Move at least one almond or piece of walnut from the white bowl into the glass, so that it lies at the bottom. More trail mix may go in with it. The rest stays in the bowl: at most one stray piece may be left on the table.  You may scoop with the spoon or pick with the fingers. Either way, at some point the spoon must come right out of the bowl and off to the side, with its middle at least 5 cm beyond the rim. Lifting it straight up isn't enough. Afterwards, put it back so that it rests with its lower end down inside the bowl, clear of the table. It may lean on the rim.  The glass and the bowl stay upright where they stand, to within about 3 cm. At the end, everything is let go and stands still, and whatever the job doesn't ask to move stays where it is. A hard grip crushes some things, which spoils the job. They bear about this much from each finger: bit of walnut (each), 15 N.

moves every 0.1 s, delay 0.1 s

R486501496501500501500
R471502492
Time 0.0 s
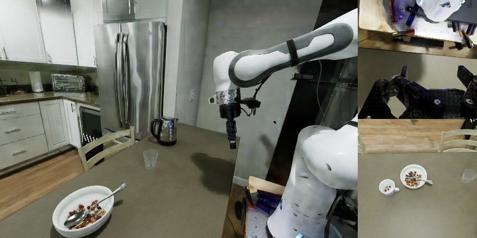C518 R559569383525596485467493406088e638472328

R460502488501500503500
R451502486502500503500
R447501486502500503500
R448500487
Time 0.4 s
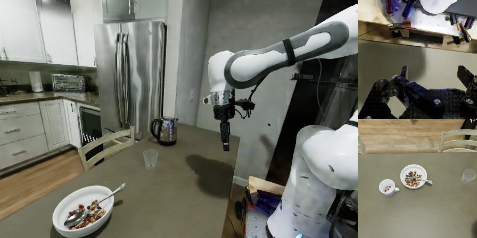C518 R548571379522597487469494405088e634470330

R447500488501501502500
R446500488501501502500
R447500488501501503500
R446501487501501503500
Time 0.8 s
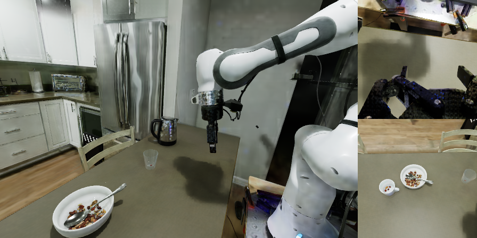C518 R535571375519598489470495405088e626467334

R446501486501501503500
R447501486501502503500
R446501486501502503500
R445501486501501503500
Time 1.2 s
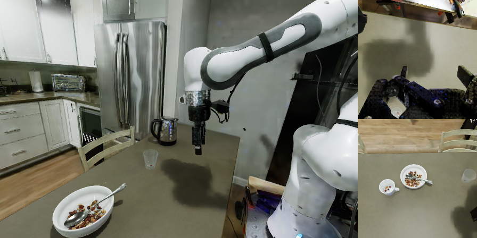C518 R522572372516598491471496404088e617465338

R447501486501501502500
R446501485501501502500
R444502485501501503500
R446502485501501503500
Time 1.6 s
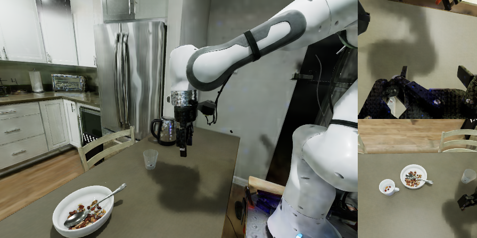C518 R508572368514599493472497404088e608464340

R445502485501502503500
R445502485501502503500
R446502485500501503500
R445502485501501503500
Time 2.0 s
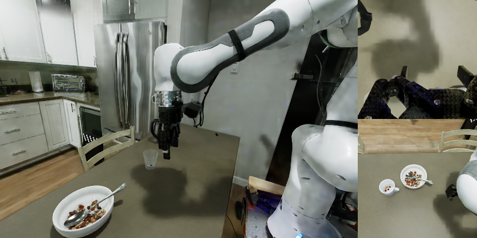C518 R494573364511599495473498404088e598465343

R445502485501501503500
R446502486501501503500
R446502487502501503500
R445502488502501503500
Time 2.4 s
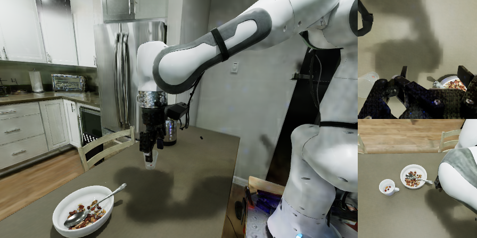C518 R481574359507600495473497404088e588466345

R446503489503501503500
R445503489503500503500
R445503489503500503500
R448503490503500503500
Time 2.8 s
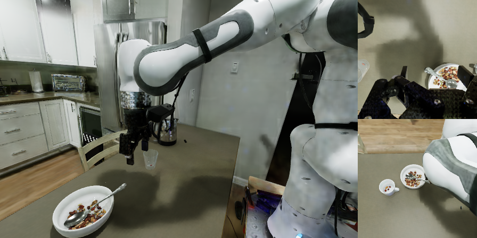C518 R466574355504600496474498404088e578469346

R459502493503501502500
R464502495503501502500
R468501496502501502500
R470500496
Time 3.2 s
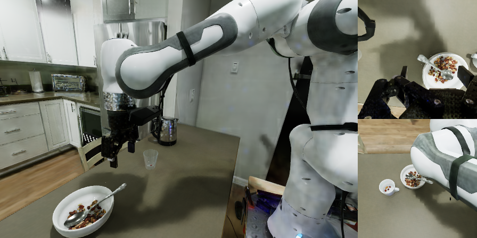C518 R457575353502600497474498403088e571472347

R473500496
R477500497
R480500497503501501500
R483499497
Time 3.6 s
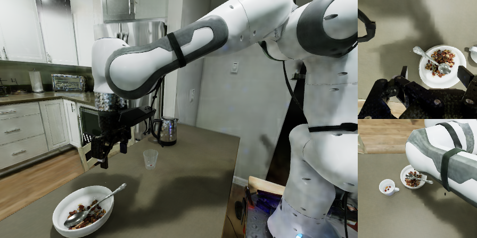C518 R452576352501600498474498403088e568474348

R484499497
R485499497
R486499498
R489499499
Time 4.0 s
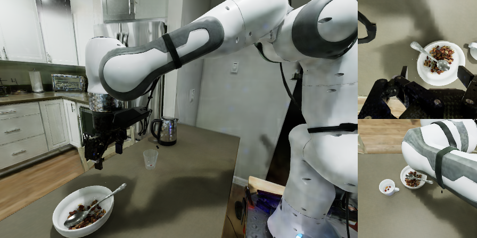C518 R449576351500600499474499403088e565475348

R492499500
R495499501
R496499501
R498499500
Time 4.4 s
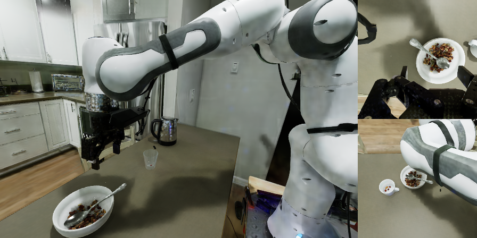C518 R447576351500600499474499404088e564476348

hold
hold
hold
hold
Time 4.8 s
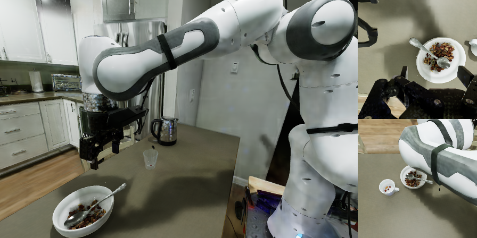C518 R447575350501600500473500404088e563477348

hold
hold
R502507502500492500460
R505514503500485500460
R507520504500479501460
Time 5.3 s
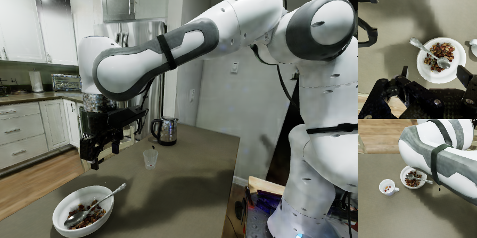C518 R447576351501600501477501403077e563477348

R508525505499475501463
R508526506499474502472
R509526507499473502481
R509526508499473502491
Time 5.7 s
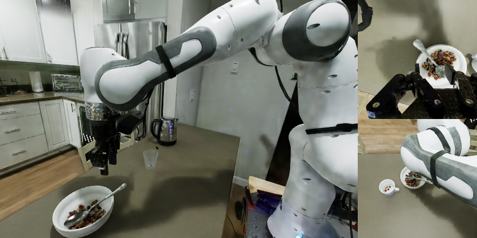C518 R449583351503600501500501400040e562478349

R509525507499473503500
R509525507499473503500
R509525507499473503500
R509525506499473503500
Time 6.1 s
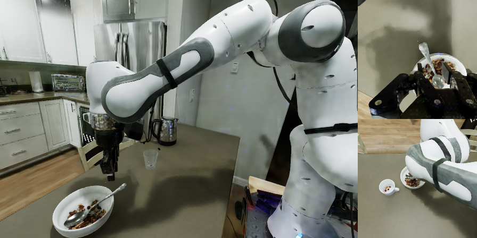C518 R451590353503600501525500403040e561478350

R509525506499473503500
R509525506499473503500
R508524506499473502500
R506517505499480502500
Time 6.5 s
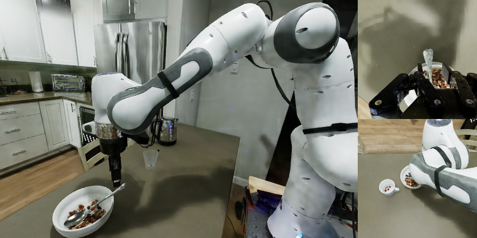C518 R453598354503600501548499412040e560479351

R504515504499487503500
R502513503499492503500
R503513502499495503500
R503513502499496503500
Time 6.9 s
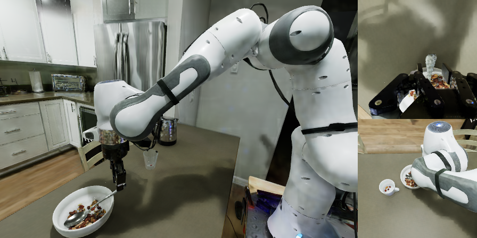C518 R454602355503600501555499417040e559480352

R502512502499496503500
R502512503499497503500
R502512503499497503500
R502509503499497503500
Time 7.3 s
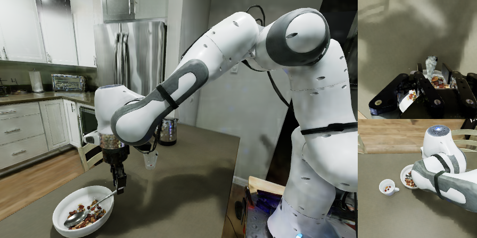C518 R454605354503600500556499417040e557481352

R502506503499497503500
R502503503499497503500
R502502504500497503500
R502502504500497503500
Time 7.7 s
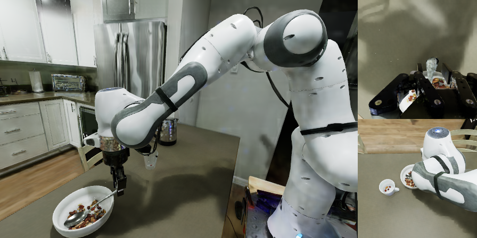C518 R454606354503600500556499417040e557482353

R502502503499497503500
R503501503499498502500
R504499502
R503497500
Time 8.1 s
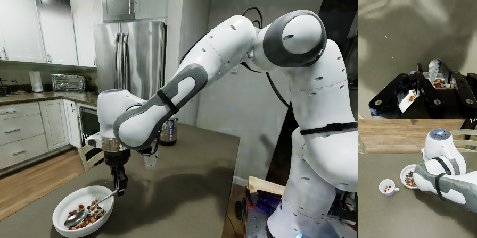C518 R454607356501600500558499418040e557482353

R502496498
R502496497
R501497498
R501499499
